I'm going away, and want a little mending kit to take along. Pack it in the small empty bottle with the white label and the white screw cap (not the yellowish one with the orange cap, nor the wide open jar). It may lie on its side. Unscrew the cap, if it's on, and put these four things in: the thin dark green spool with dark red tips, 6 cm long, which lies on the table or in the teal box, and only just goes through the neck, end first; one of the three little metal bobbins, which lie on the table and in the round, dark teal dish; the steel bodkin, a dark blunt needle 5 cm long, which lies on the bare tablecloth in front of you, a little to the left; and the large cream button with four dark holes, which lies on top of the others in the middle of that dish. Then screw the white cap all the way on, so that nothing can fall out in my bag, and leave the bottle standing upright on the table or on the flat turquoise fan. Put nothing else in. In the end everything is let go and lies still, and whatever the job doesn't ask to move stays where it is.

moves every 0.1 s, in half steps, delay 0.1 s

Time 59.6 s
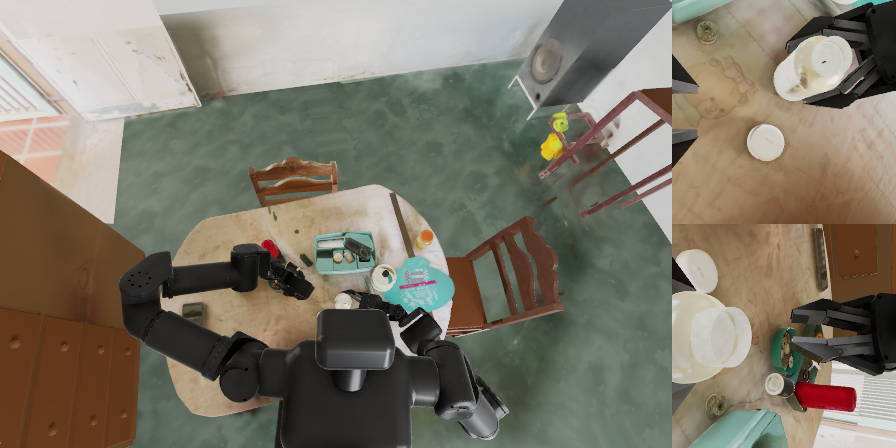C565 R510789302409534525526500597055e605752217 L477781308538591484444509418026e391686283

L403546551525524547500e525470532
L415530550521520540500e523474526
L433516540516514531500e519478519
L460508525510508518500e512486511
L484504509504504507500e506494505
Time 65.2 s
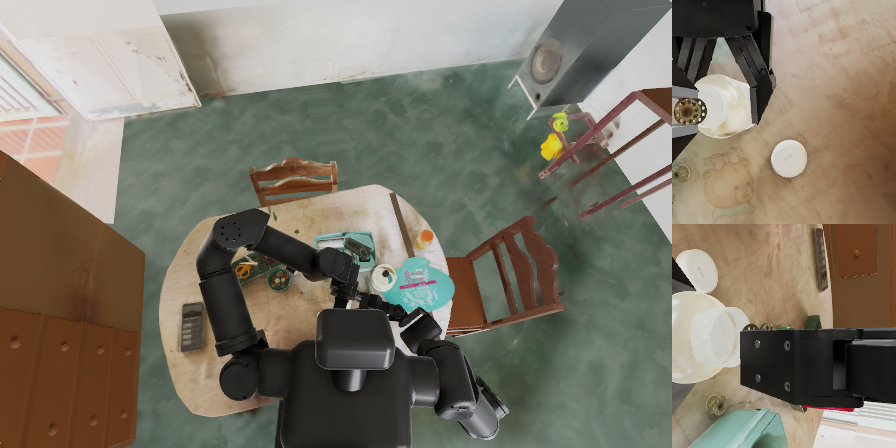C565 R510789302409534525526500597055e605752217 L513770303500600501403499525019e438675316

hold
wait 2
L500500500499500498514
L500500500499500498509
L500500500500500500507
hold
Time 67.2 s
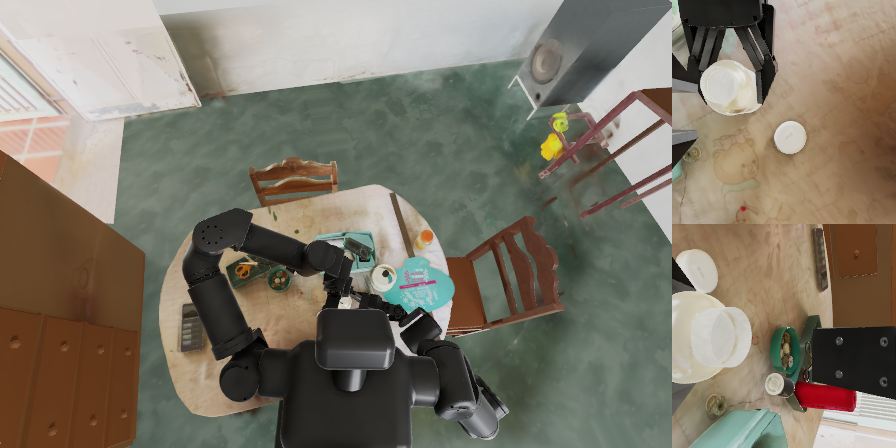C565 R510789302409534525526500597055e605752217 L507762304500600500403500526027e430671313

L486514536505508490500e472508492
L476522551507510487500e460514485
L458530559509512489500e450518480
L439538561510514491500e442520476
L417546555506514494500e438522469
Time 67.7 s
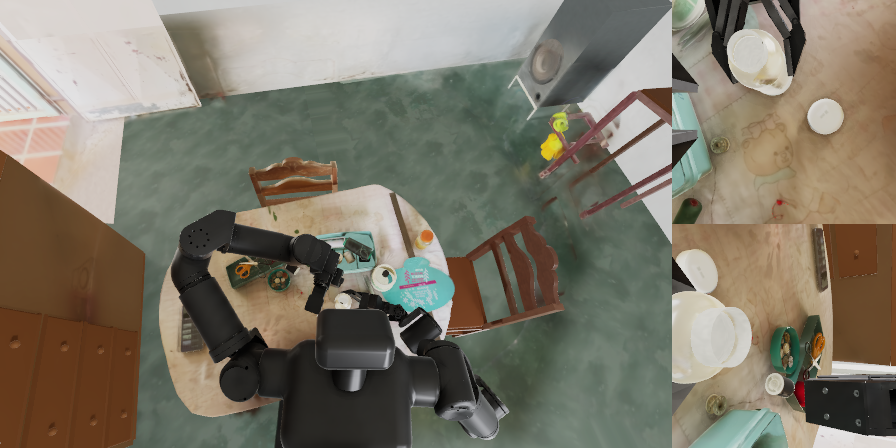C565 R510789302409534525526500597055e605752217 L501767316511599507407507537027e421674310

L395554545504516499500e437524465
L376560532500516506500e438526463
L365564517497514511500e444528461
L363562503493510513500e448526460
L367556489490508514500e455522462
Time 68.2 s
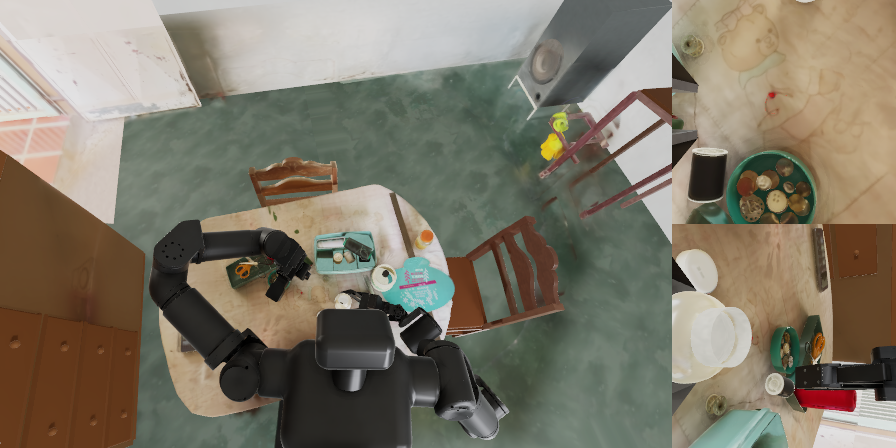C565 R510789302409534525526500597055e605752217 L469782324508600506415503552027e405680300

L382548484490506514500e465518467
L409536482491504511500e473514475
L445522486494502506500e484510482
L479510492e493504492
L495504497
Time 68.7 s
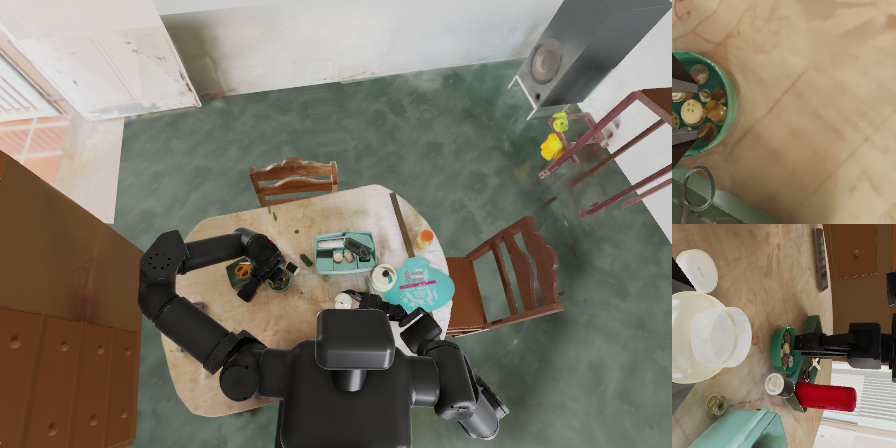C565 R510789302409534525526500597055e605752217 L450789321500600500417500556027e399684294

hold
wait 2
L498504501
L498508501
L499510498
L501510497
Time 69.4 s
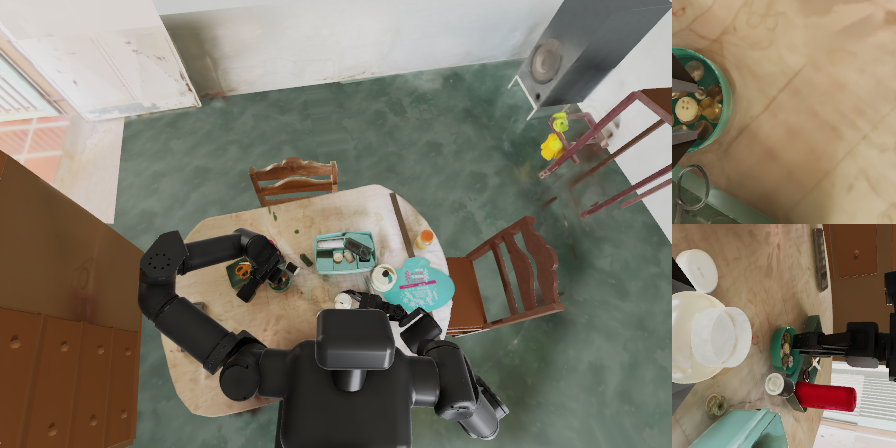C565 R510789302409534525526500597055e605752217 L449790321500600500417500555027e399684294

L502510499
L500512500
L499512498
L501512497
L501510497
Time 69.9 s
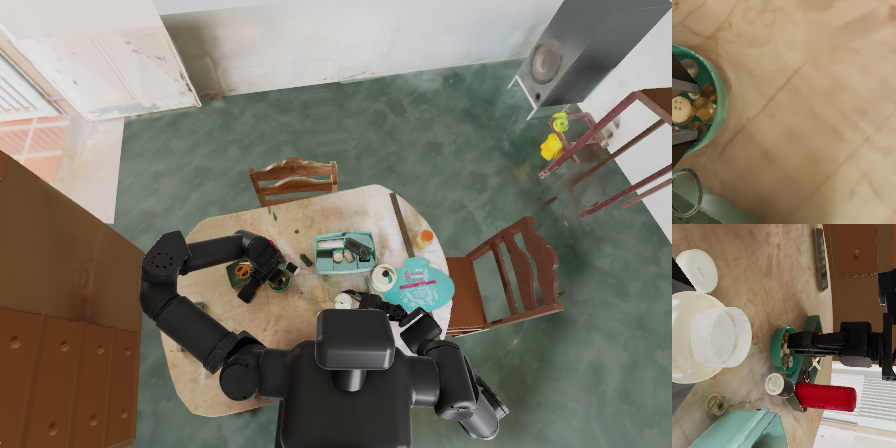C565 R510789302409534525526500597055e605752217 L449793321500600500417500555027e399685295

L499510498
L499510498
L502510499
L502510499
L500510500
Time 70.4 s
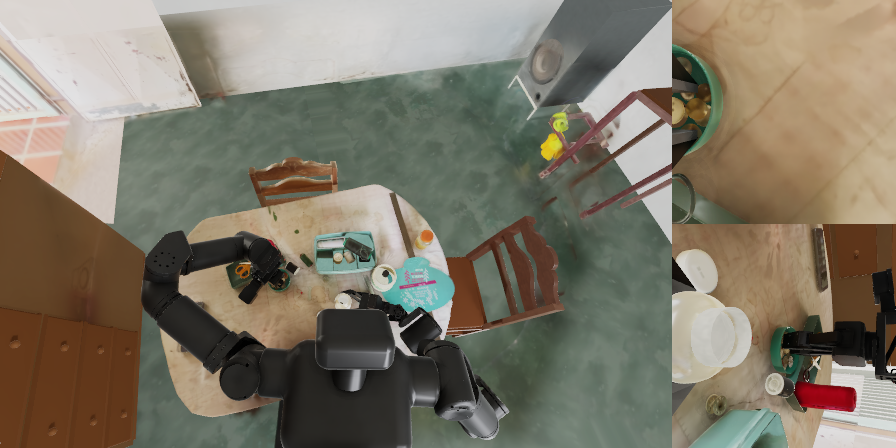C565 R510789302409534525526500597055e605752217 L449795321500600500417500555027e399686295

L499510498
L499510498
L500506500
L500500500
hold
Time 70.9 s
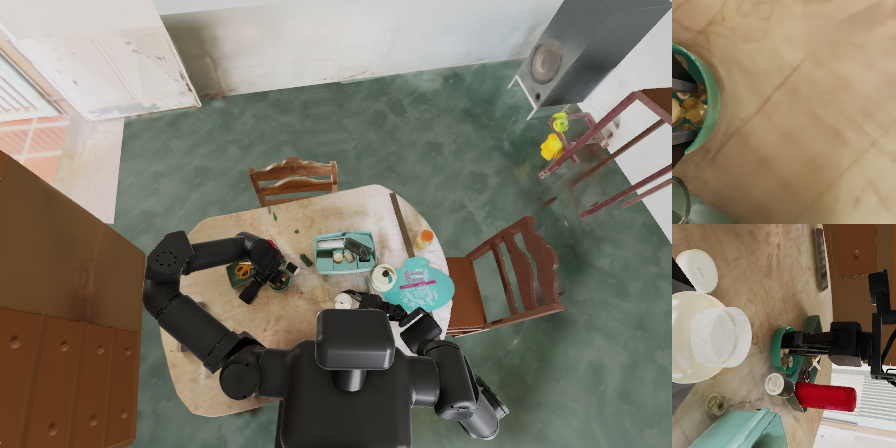C565 R510789302409534525526500597055e605752217 L449796321500600500417500555027e400687296

L500498500
L500496500
hold
L500498500500500500473
L499500498500500500473
L499500498500500500483
L500500500500500500483
L500500500500500500483
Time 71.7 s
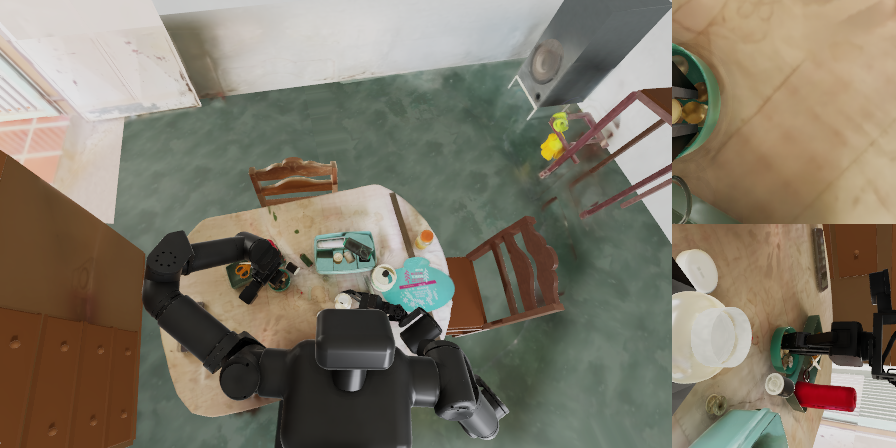C565 R510789302409534525526500597055e605752217 L449796321500600500417500556018e400686296

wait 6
L515462495500506500490
L529424491500514500490
L554420492502526499490
L569434487504532499490
L578440480502536499490
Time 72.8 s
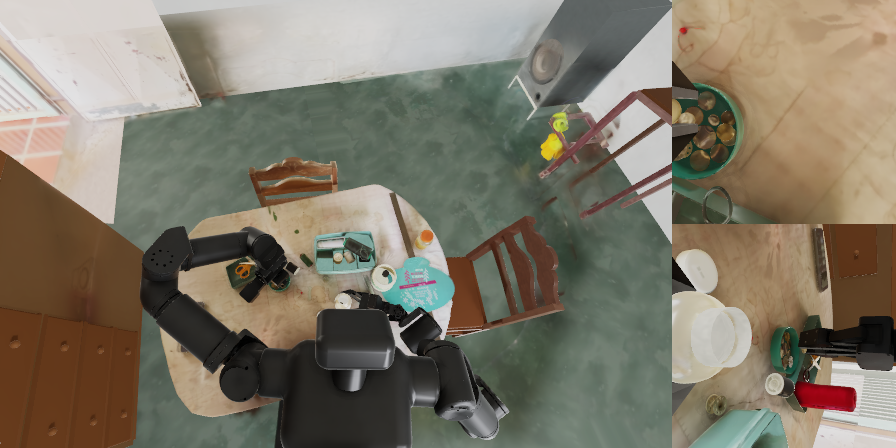C565 R510789302409534525526500597055e605752217 L457784318500600499424501565018e402680297

L576440481502536499490
L576440483502536499490
L576442481502536499490
L576442481502536499490
L576442481502534499490
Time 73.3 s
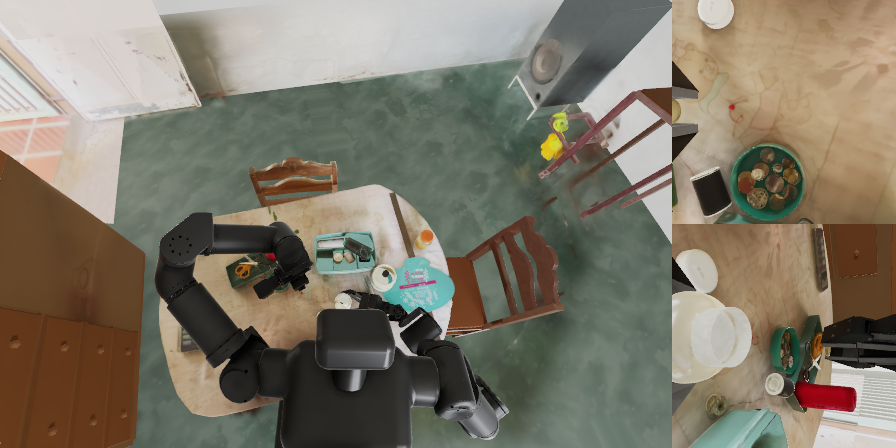C565 R510789302409534525526500597055e605752217 L475769312500600499448501585018e415670305

L545464490502520499490
L515488500502508499490
hold
hold
hold
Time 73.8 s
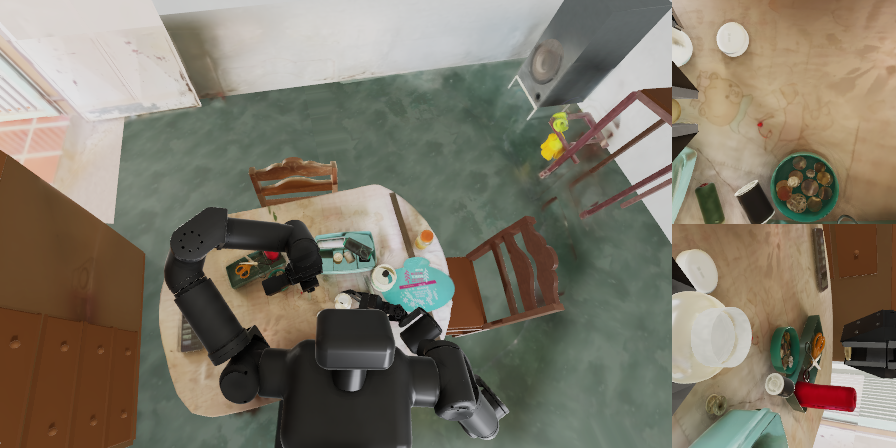C565 R510789302409534525526500597055e605752217 L483763310500600500459500591018e424666308

hold
L512504498500508500490e518502509
L538516494501532502490e553506528
L573528486501558502490e595516544
L602536470499574503490e624528549
L615534458498574501490e632538541
L607526452497564499490e615538525
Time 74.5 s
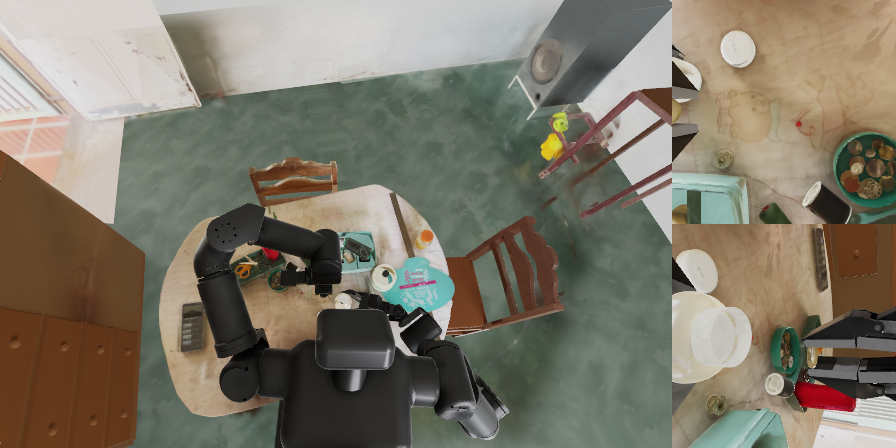C565 R510789302409534525526500597055e605752217 L498769307499600501501499600018e441668315

L574516462497540497490e573528513
L534506481497516499490e530514503
L507502496
hold
hold
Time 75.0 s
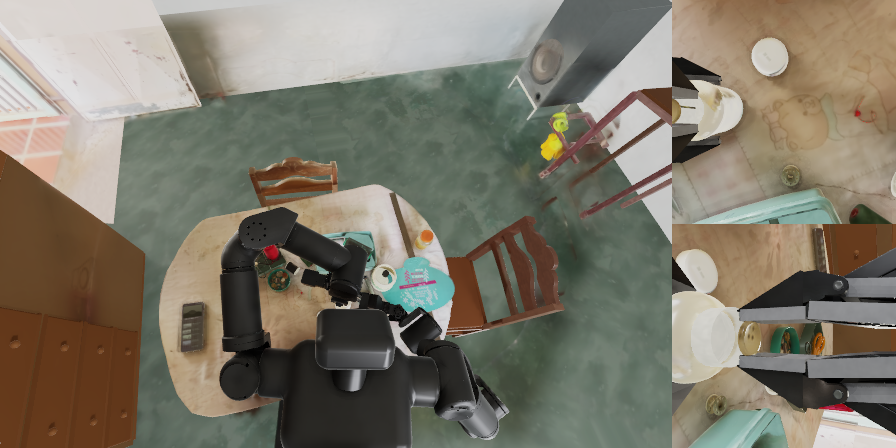C565 R510789302409534525526500597055e605752217 L511772301500600500526500597018e456673318

hold
L500500500500500500519
L500500500500500500519
L500500500502500499515
hold
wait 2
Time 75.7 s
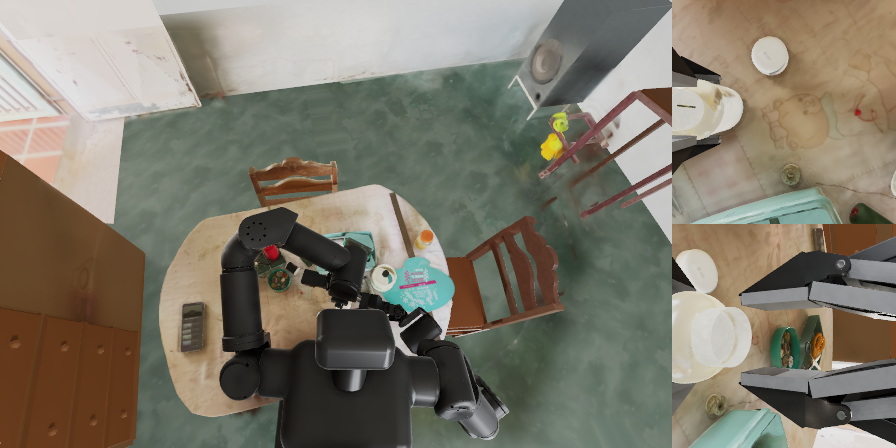C565 R510789302409534525526500597055e605752217 L511772302500600500526500597035e455673318

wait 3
L500480500498492501500
L500458500496486501500
L505456509498482501500
L503466510498480501500
L502482508498488501500
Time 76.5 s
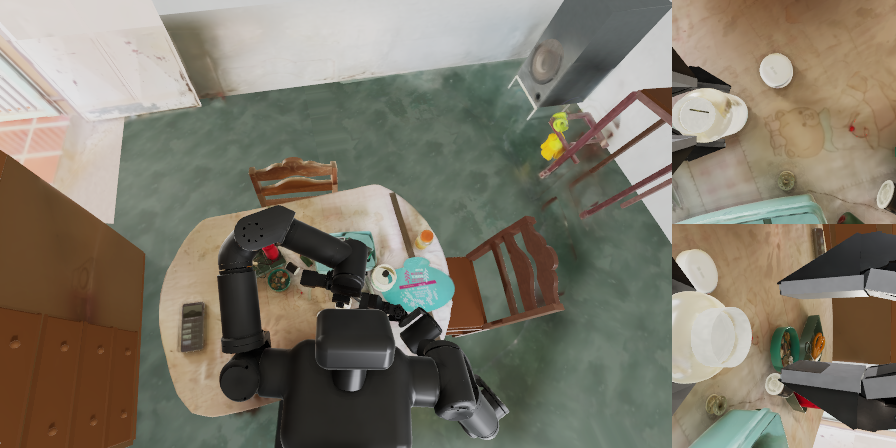C565 R510789302409534525526500597055e605752217 L511765300499600497516503599035e455669317

L500494506
hold
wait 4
L503500501499496498500e498500501
L513500502498488494500e490506501
L526498502494476487500e480514504
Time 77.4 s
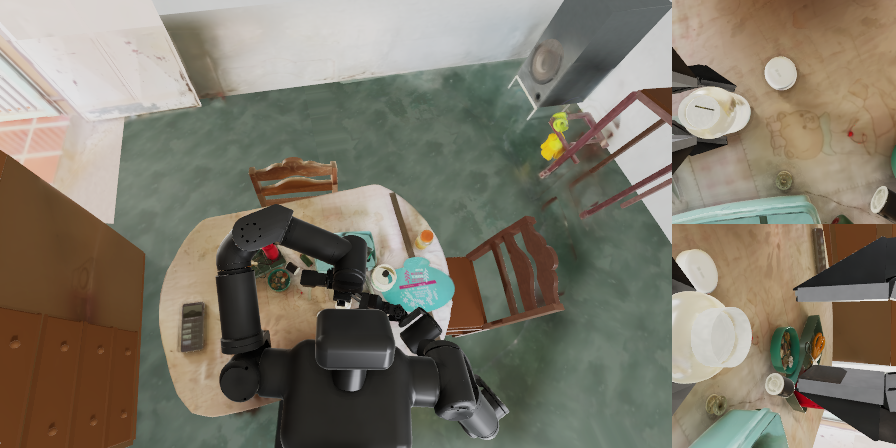C565 R510789302409534525526500597055e605752217 L511763301500600496511504599035e454667316

L537496505488464483500e468522506
L545492515485452479500e460530506
L549490531485440478500e451536505
L545488549483428478500e444542503
L532488570479420481500e439546498
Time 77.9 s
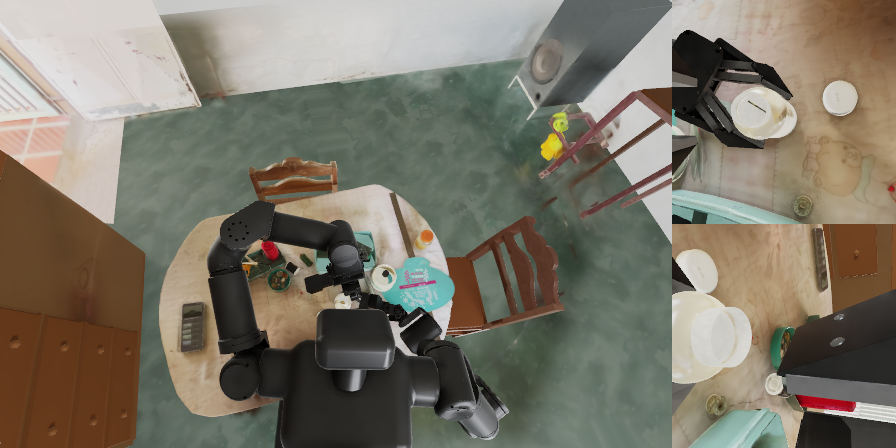C565 R510789302409534525526500597055e605752217 L522761306519598490471515594035e445673317

L513492590479414486500e436550495
L488500604477408493500e434552491
L461510609471404501500e435552485
L433522609466404506500e435550480
L409532598464408511500e438548475
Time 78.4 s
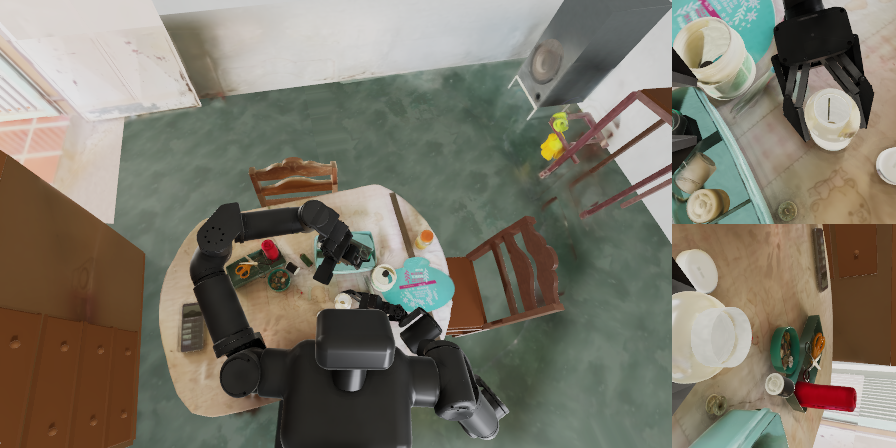C565 R510789302409534525526500597055e605752217 L519760331533594492414533539035e428685315

L391540580459412515500e439546471
L382544558455418516500e444542469
L379546536455426516500e448538468
L386542519456436514500e454532468
L401534504459446511500e462526472
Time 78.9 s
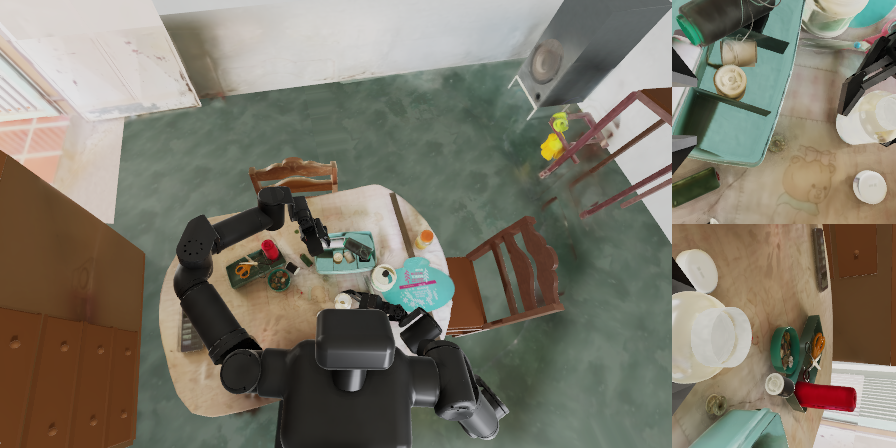C565 R510789302409534525526500597055e605752217 L491769347529593479410518459035e414695308

L417526496465458509500e469520476
L439520494473470506500e480516483
L467512496484482503500e489510491
L489506497494492500500e494504495
L497502499
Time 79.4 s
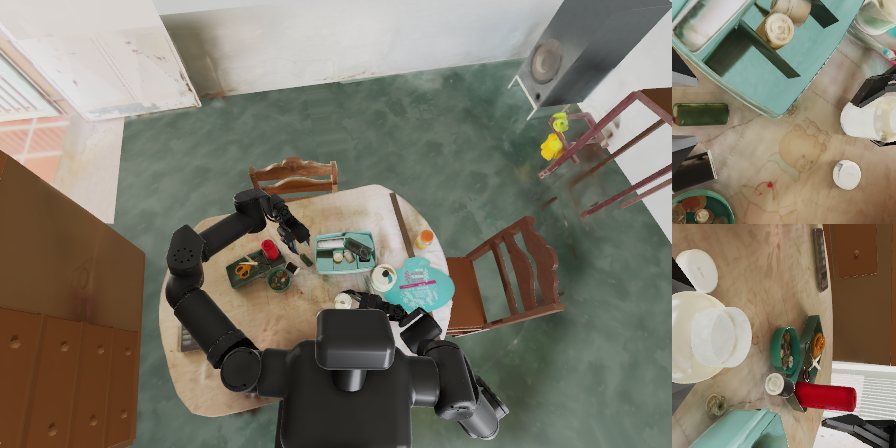C565 R510789302409534525526500597055e605752217 L475774346531589466425501434035e408699303

hold
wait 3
L499510498
L499514498
L499516498
L502514499
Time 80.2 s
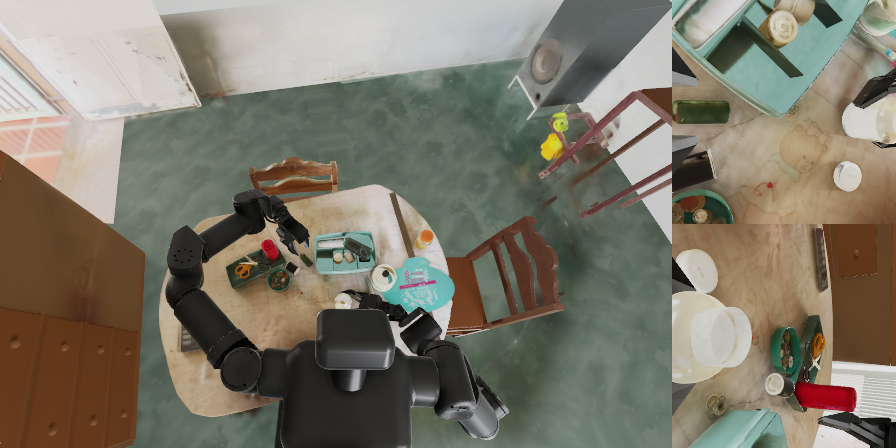C565 R510789302409534525526500597055e605752217 L475776346532588466426500432035e408700303

L504514499
L504512499
L502512499
L502510499
L502510499
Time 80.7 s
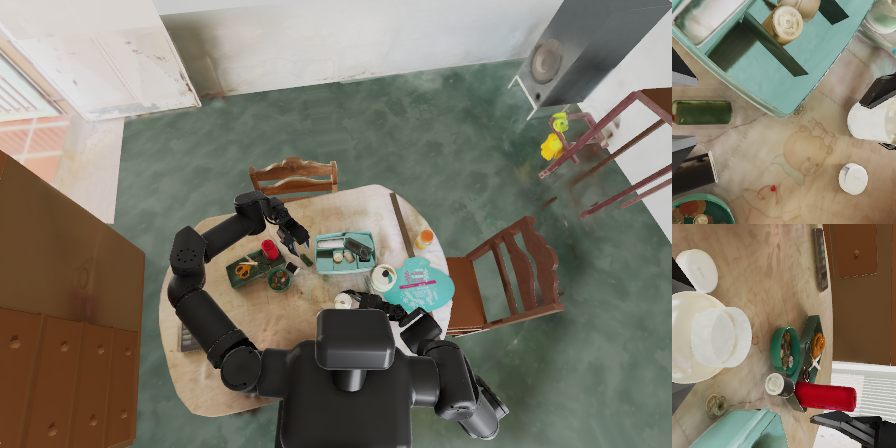C565 R510789302409534525526500597055e605752217 L475779346532588466426500432035e409701303

L502510499
L502510499
L504510499
L504510499
L502512499
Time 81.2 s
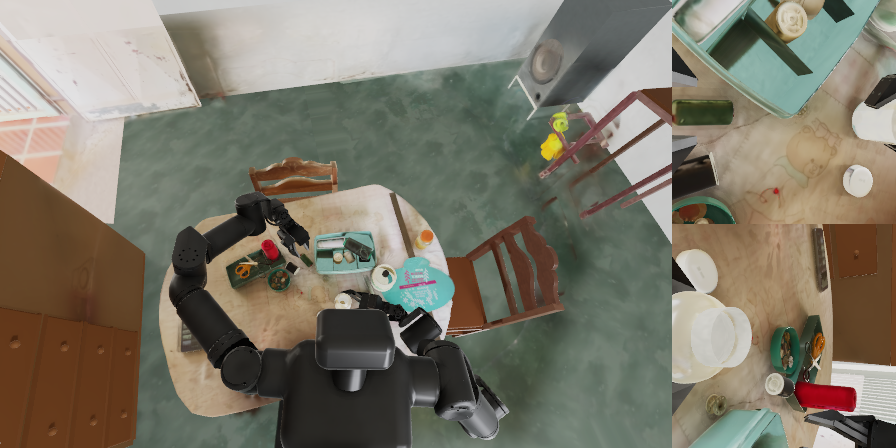C565 R510789302409534525526500597055e605752217 L475781346532588466426500432035e409702304

L502512499
L504510499
L504504499
hold
hold
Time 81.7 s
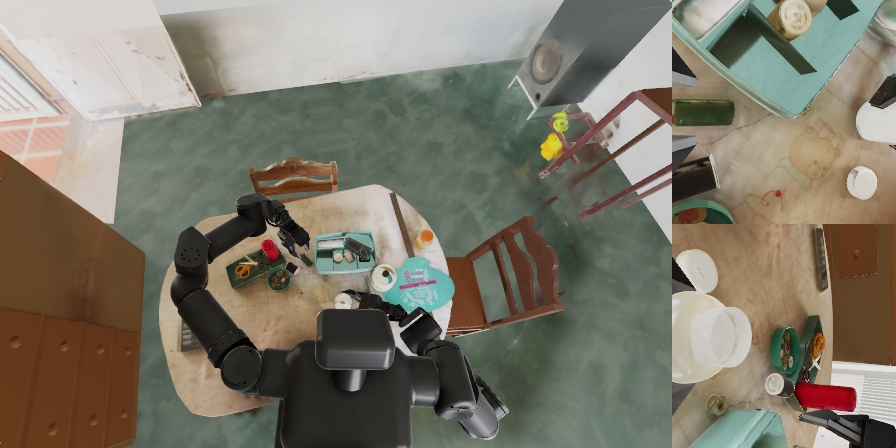C565 R510789302409534525526500597055e605752217 L475783346532588465426500433035e410703304

hold
L502504499
L500508500
L499510498
L499510498
L500510500
L500510500
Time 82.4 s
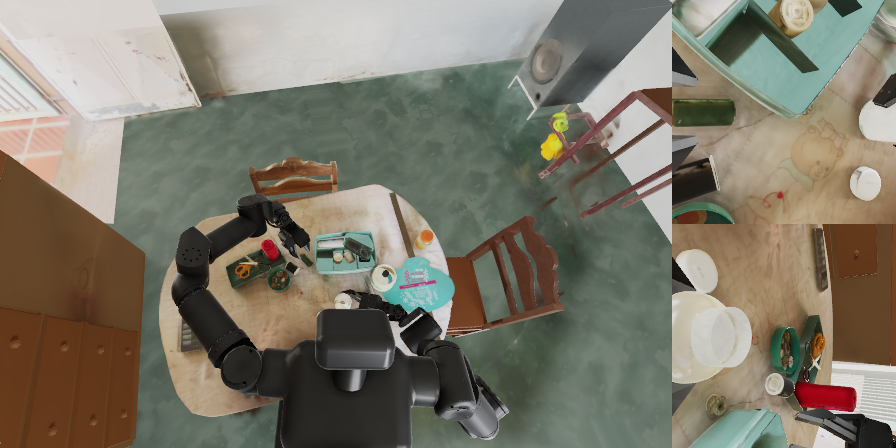C565 R510789302409534525526500597055e605752217 L475785346532588466426501433035e410704304

L500510500
L499510498
L499512498
L500512500
L500510500
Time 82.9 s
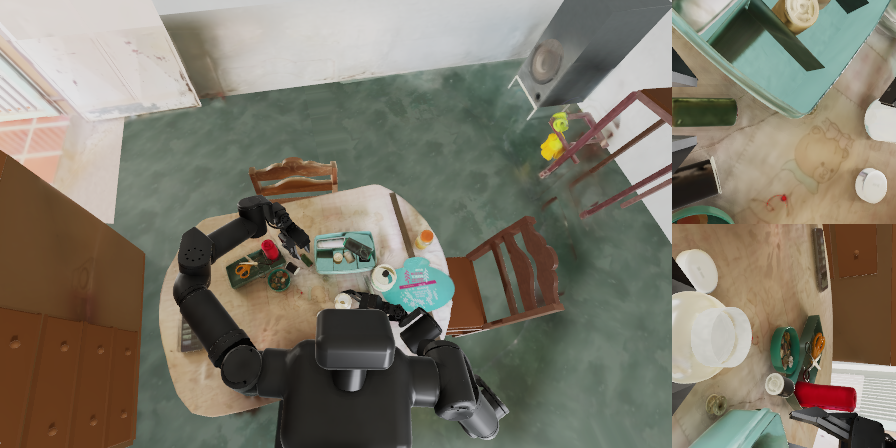C565 R510789302409534525526500597055e605752217 L475787346532588466426501433035e411705304

L500510500
L500510500
L501510497
L499510498
L500510500
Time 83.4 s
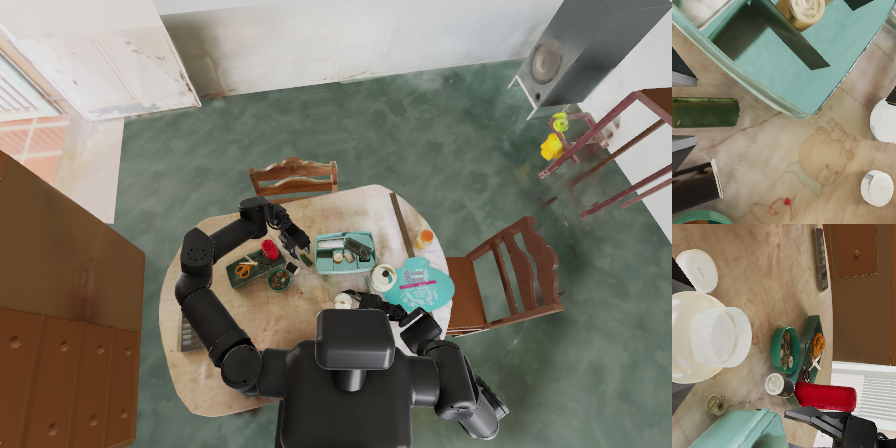C565 R510789302409534525526500597055e605752217 L475789346532588466426501433035e412706305

L500510500
L500510500
L499510498
L499510498
L500510500
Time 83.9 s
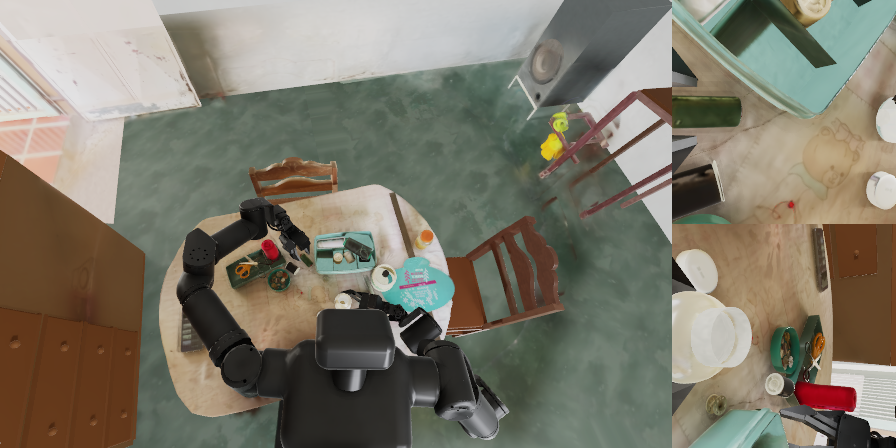C565 R510789302409534525526500597055e605752217 L475792346532588466426501433035e413707305

L500510500
L500510500
L500510500
L502510499
L501510497
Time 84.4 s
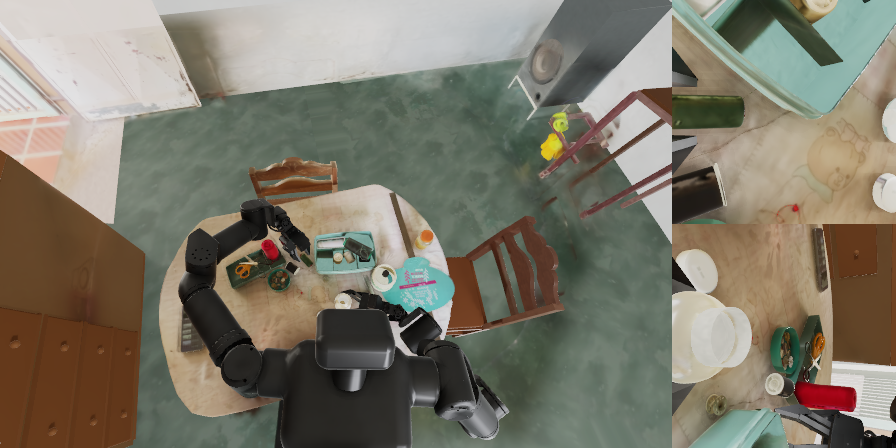C565 R510789302409534525526500597055e605752217 L475794346532588466426501433035e413708305

L499508498
L500506500
hold
hold
hold
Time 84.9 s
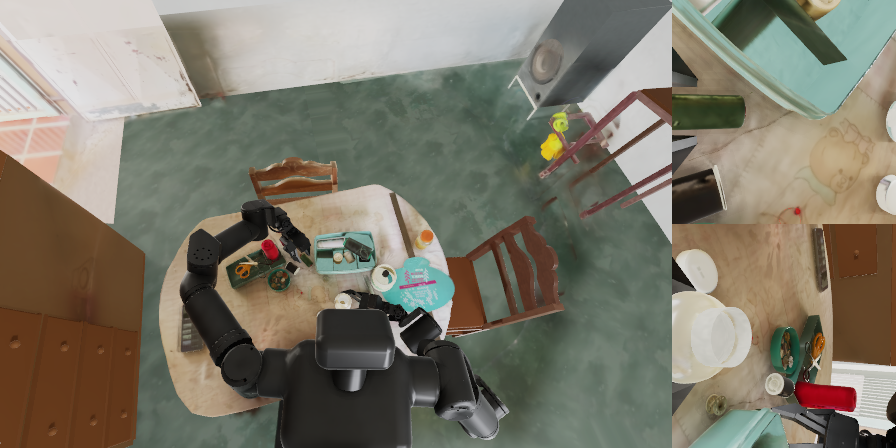C565 R510789302409534525526500597055e605752217 L475795346532588465426500433035e414709305

hold
L500500500500500500465
L500500500500500500465
L500500500500500500476
L500500500500500500476
L500500500500500500476
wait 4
L499454498503502501490
L501408497504504501490
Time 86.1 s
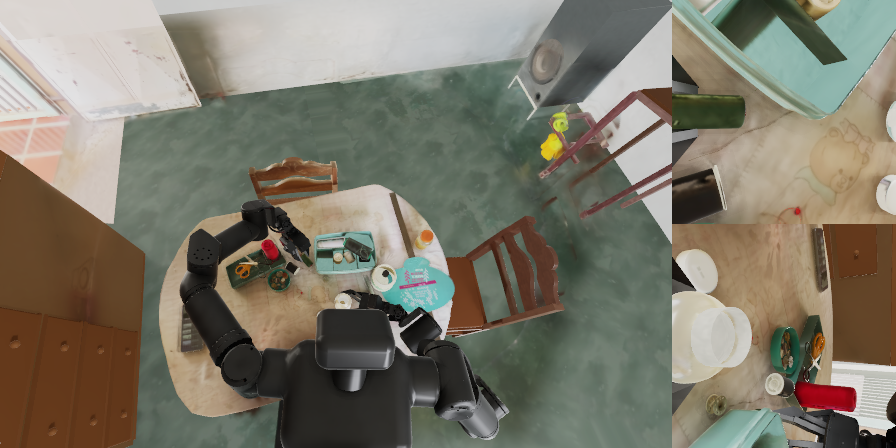C565 R510789302409534525526500597055e605752217 L475794345531588465426500433025e413708305

L508402500516512497490
L513424496525520494490
L513442488529522493490
L513448488532522494490
L514450485530522495490
